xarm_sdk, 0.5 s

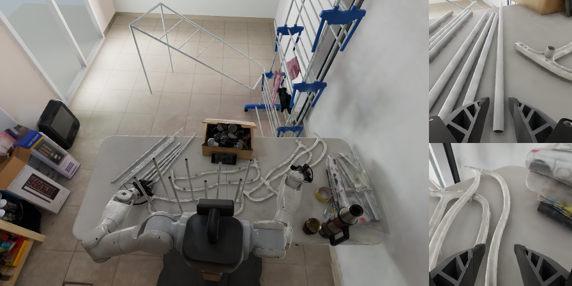R 518 -553 75, 62 -56 -55, -67 -74 0, 36. L 391 403 32, 71 -39 -58, -49 -87 0, 22. Camera -193 -2 1379, 56 2 -83, 6 -100 1
right.set_servo_cartesian([517.6, -552.9, 75.4, 179.8, -56.7, -41.8])
right.set_gripper_position(367)
left.set_servo_cartesian([390.8, 402.6, 32.1, 179.9, -54.4, -29.0])
left.set_gripper_position(229)

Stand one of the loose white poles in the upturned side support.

right.set_servo_cartesian([517.6, -552.9, 75.2, 179.8, -56.7, -41.9])
right.set_gripper_position(370)
left.set_servo_cartesian([391.8, 401.9, 22.5, 179.8, -54.3, -28.8])
